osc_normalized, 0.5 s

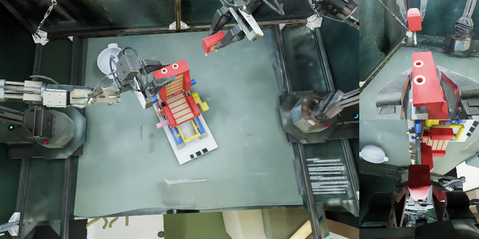R 153 -91 320, -29 65 -70, -92 -39 2, 28. L 92 35 278, 36 -91 -18, -93 -37 -1, 36. Camera -204 20 861, 26 -1 -97, -6 -100 -1

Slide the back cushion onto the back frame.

[0.000, 0.000, 0.000, 0.000, 0.000, 0.000, 1.00, 0.005, 0.004, -0.049, 0.005, -0.002, 0.003, 1.00]
